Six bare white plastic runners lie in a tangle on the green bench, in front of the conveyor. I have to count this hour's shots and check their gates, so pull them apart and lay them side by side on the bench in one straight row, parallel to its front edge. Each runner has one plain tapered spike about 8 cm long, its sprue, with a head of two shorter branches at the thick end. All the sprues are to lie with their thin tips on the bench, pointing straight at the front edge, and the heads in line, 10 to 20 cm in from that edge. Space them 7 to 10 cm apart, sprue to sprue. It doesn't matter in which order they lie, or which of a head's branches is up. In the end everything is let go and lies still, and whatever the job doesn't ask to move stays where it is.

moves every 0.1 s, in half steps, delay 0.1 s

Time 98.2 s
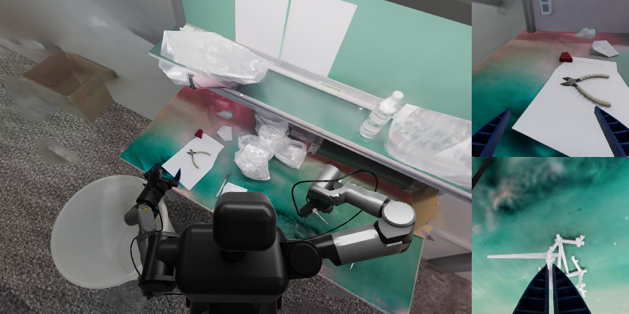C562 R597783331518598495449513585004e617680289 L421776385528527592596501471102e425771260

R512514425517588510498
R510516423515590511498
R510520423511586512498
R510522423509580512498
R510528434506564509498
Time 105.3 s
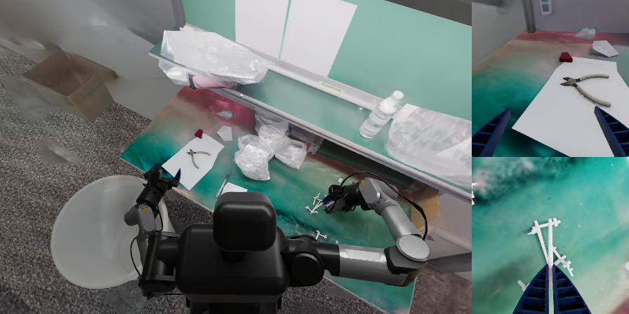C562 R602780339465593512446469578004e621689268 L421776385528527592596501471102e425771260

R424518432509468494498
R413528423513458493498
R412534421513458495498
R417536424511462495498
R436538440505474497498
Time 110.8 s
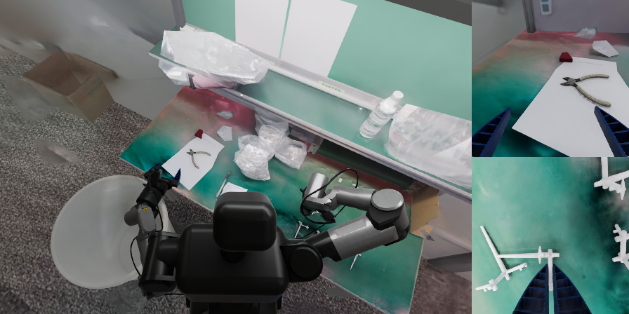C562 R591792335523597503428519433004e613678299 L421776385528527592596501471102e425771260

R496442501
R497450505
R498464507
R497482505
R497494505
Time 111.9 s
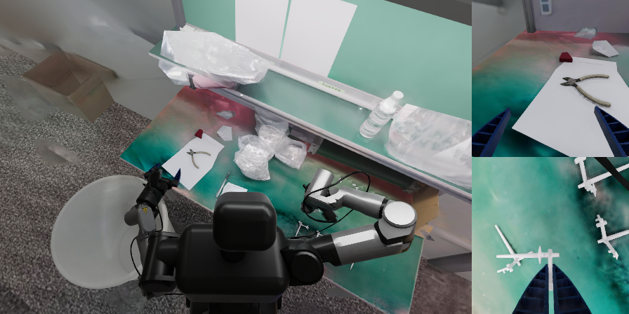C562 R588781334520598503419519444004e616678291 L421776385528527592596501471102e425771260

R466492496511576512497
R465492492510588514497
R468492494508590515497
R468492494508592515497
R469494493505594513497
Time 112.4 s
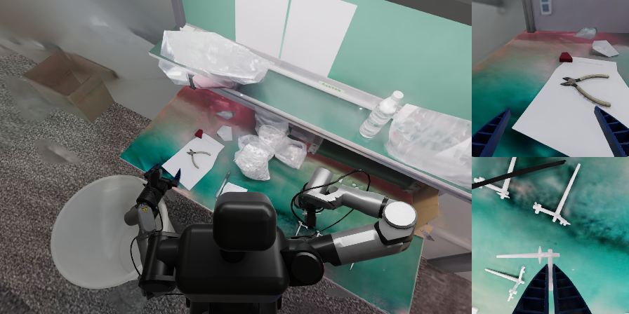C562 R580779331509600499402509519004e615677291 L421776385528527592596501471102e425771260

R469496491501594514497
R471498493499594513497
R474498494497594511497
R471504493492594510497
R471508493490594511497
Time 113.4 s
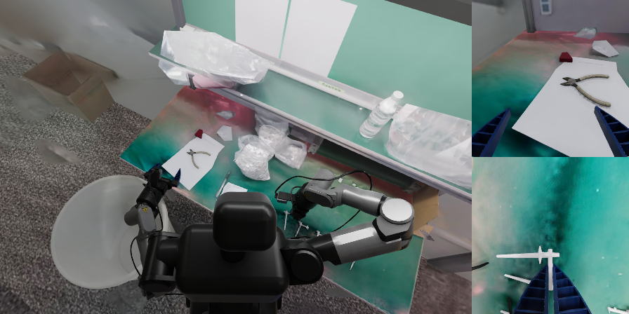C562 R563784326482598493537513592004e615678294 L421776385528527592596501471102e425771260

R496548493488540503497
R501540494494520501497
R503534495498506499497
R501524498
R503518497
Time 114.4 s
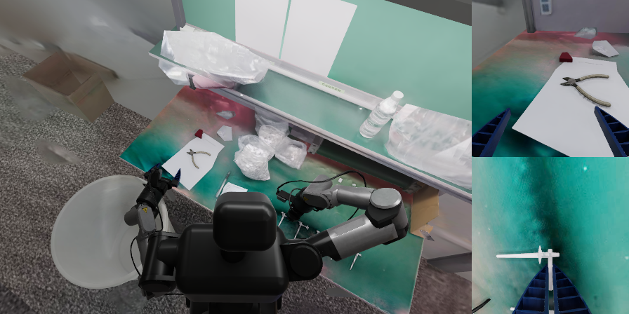C562 R562795325478597492559520579004e613679300 L421776385528527592596501471102e425771260

R502500501500500500509
R504488501500502500506
R507476502
R515462513504484501500
R523456517508470500500
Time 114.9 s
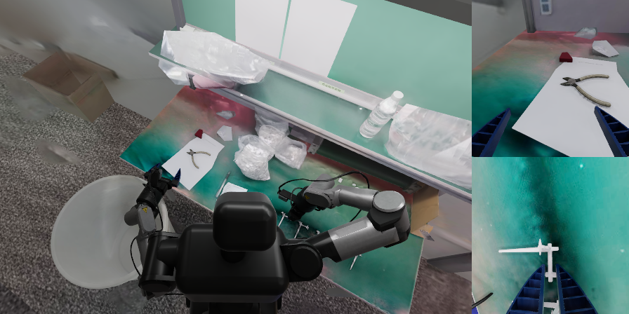C562 R564792325479597491557520580013e614679298 L421776385528527592596501471102e425771260

R536466530516444500500
R544476535521418503500
R545484534521410501500
R543486533521408501500
R538488530519406502500
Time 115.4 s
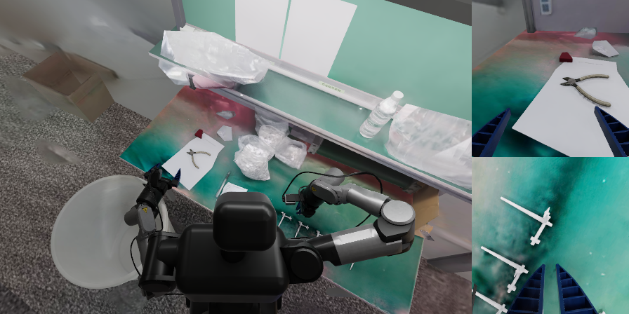C562 R574785331483598492493507600013e616679291 L421776385528527592596501471102e425771260

R538490528518408500500
R535492526518408500500
R535492526516406498500
R535492524516406498500
R532492523514406499500
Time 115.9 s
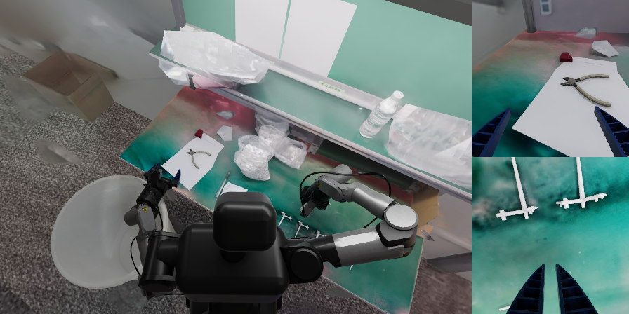C562 R583783337489599495417493555013e617680289 L421776385528527592596501471102e425771260

R534492522512406497500
R534492522511406495500
R534494522509406496500
R536496522509406496500
R541496523507406496500
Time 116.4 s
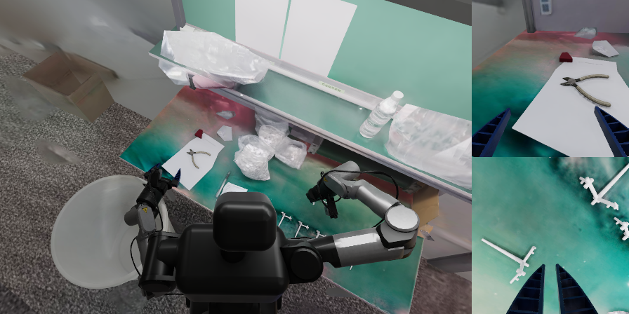C562 R592782342495600498406494467013e617680288 L421776385528527592596501471102e425771260

R543496522505406495500
R543502524505420495500
R540506521503432495500
R528510514501454498500
R518514508501472498500
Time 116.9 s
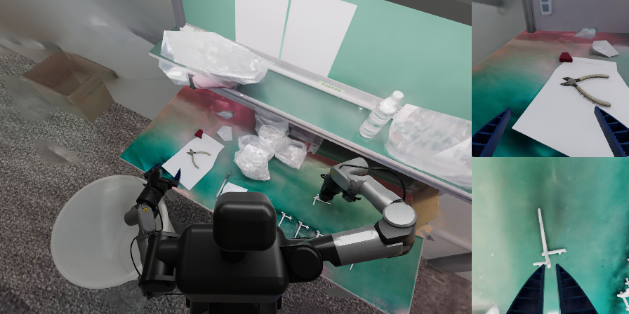C562 R602782348499600500455500411013e617680290 L421776385528527592596501471102e425771260

R509512502500488498500
R504506499
hold
hold
hold
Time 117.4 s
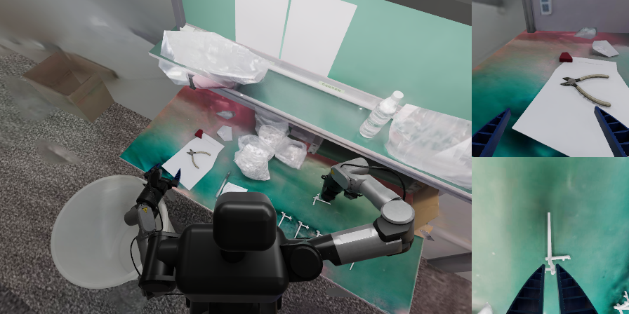C562 R604783349500600500463500407013e616680292 L421776385528527592596501471102e425771260

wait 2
R500514500
R500526500
R500542498
R500550500
R503544495
R503532495
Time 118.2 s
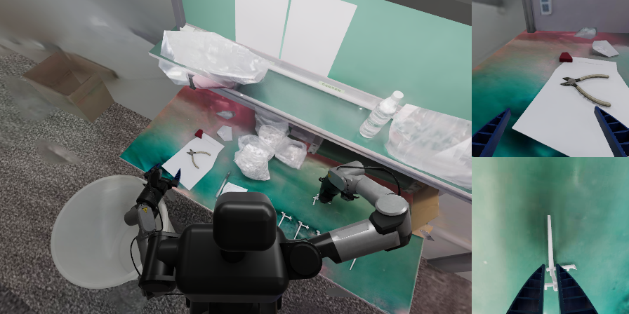C562 R603792350500600501462501407013e615681296 L421776385528527592596501471102e425771260

R501522498
R501516498
R501506498500500500487
R500500500500500500487
hold
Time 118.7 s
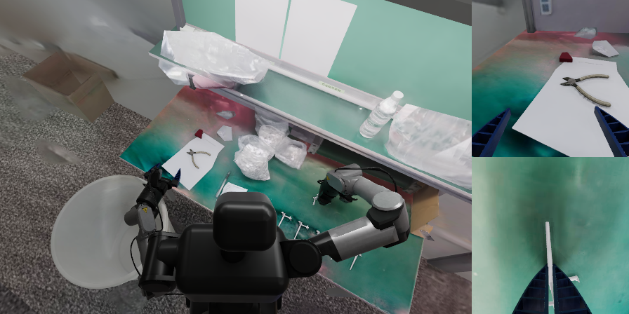C562 R604796349500600500462500407004e614681298 L421776385528527592596501471102e425771260

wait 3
R500486502
R500474502
R499470504
R497470505
R497482503
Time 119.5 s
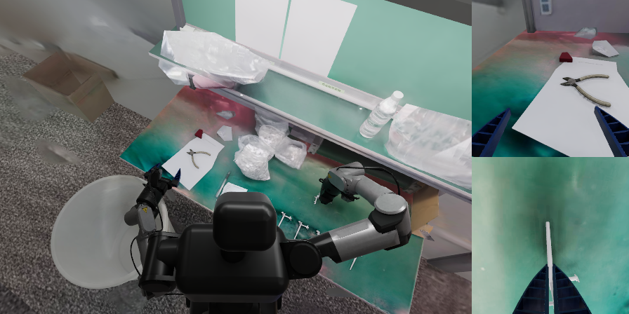C562 R604792349501600500462500408004e615681296 L421776385528527592596501471102e425771260

R495492503
hold
hold
hold
hold
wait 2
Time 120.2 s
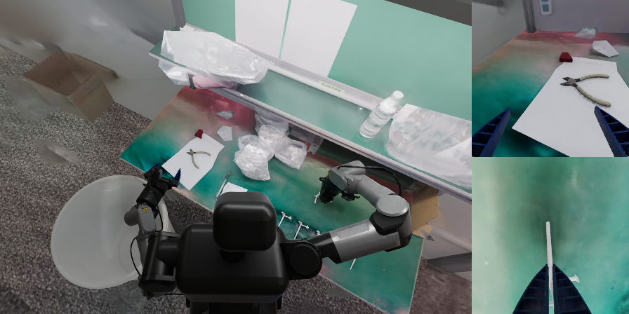C562 R604790349500600500462500407004e615680295 L421776385528527592596501471102e425771260

hold
R494488499500506500497
R487476497500512500497
R453470493500528500497
R425472488500544500497
R405480484502556501497
R429490487502544501497
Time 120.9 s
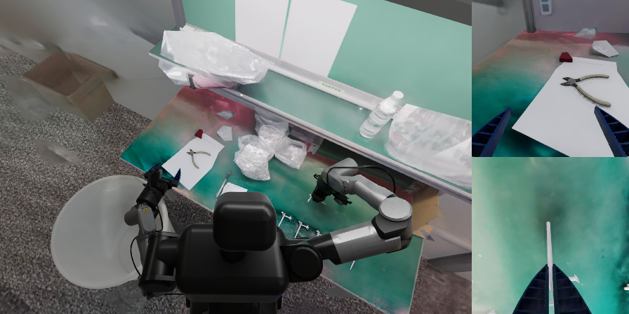C562 R593785347501600500437500422004e615679294 L421776385528527592596501471102e425771260

R424494486500546502497
R440496490500542500497
R420498485498556500497
R398500480498584500497
R374504473500598500497
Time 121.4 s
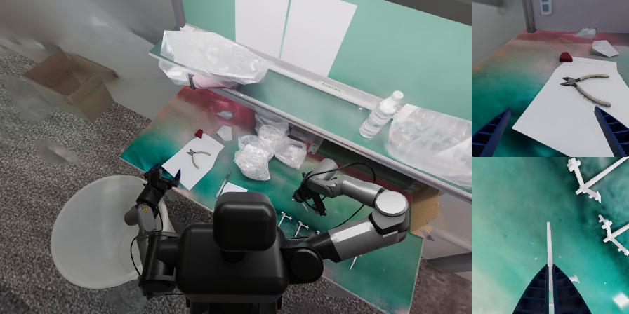C562 R576783344500600500407500463004e611676300 L421776385528527592596501471102e425771260

R363506470500608500497e426476594
R349516465498612500497e402480613
R336526462498614500497e376486625
R355544462498596500497e375502619
R373558461498578500497e381518610
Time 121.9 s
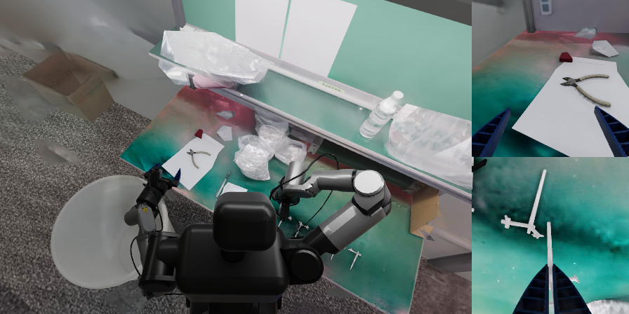C562 R552785340500600501404500527004e599673316 L421776385528527592596501471102e425771260

R411560466496550501497e407528583
R446554474496524501497e440532556
R485534487
R500518498
R500510500
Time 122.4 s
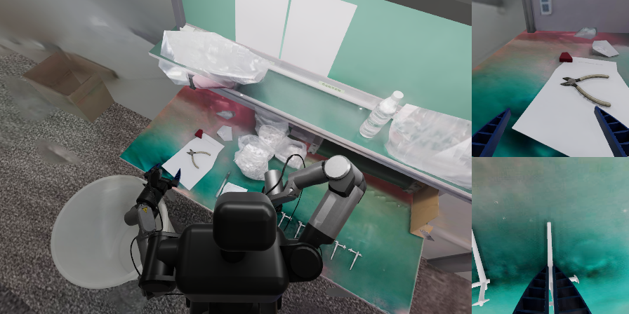C562 R538795335500600500415500553004e584677329 L421776385528527592596501471102e425771260

R502506500
R502504500
R502504500
hold
hold
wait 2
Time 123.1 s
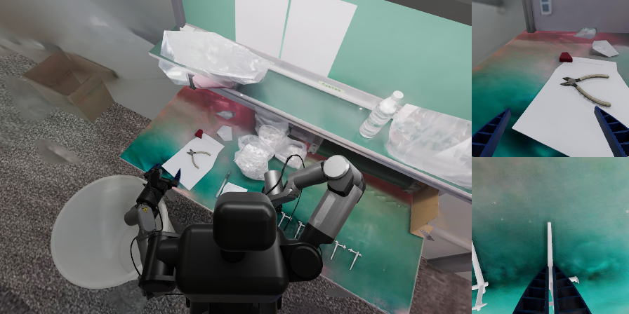C562 R538796335500600499415500553004e584677330 L421776385528527592596501471102e425771260

hold
R500500500500500500514
R500498500500500500511
R500486500500500500507
R500472500
R499444502
R499424502
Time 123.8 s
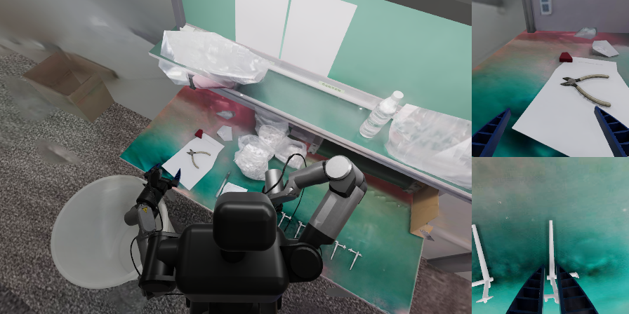C562 R539792335500600498415501553014e585675328 L421776385528527592596501471102e425771260

R495410505502500501540
R495404505502500501540
R496424507504498501540
R496448507504498501540
R496476501502498500540
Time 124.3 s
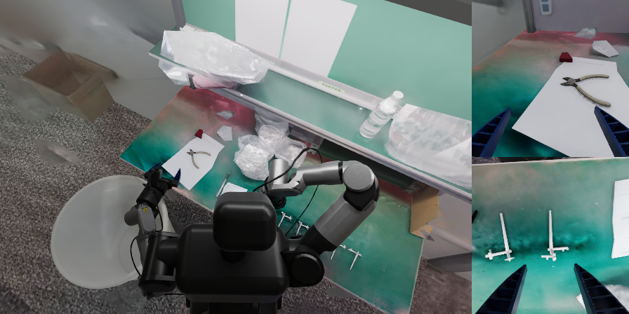C562 R539773335500600499415501553066e590666319 L421776385528527592596501471102e425771260

R497490503502500500529
R500498500500500500513
hold
hold
hold
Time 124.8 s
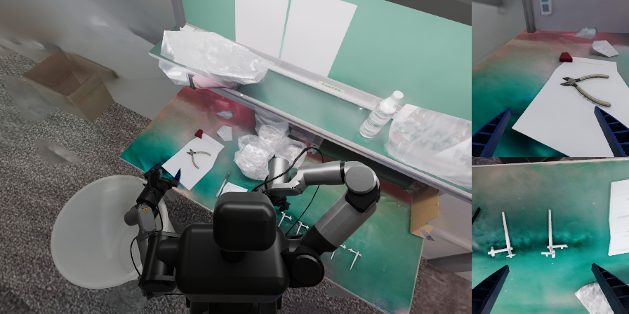C562 R538771335500600499415501553101e591665318 L421776385528527592596501471102e425771260

hold
hold
hold
hold
hold
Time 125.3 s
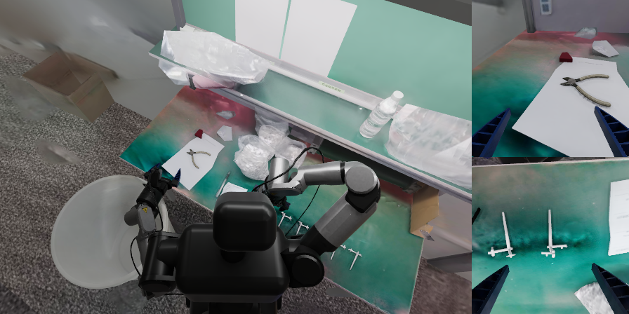C562 R538771335500600499415500553101e591665318 L421776385528527592596501471102e425771260

hold
hold
hold
hold
hold
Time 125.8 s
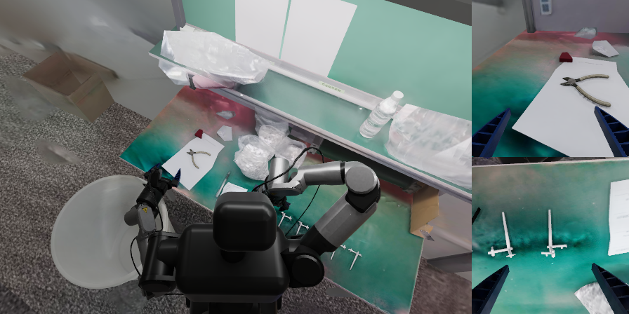C562 R538771335500600499415500553101e591665318 L421776385528527592596501471102e425771260

done
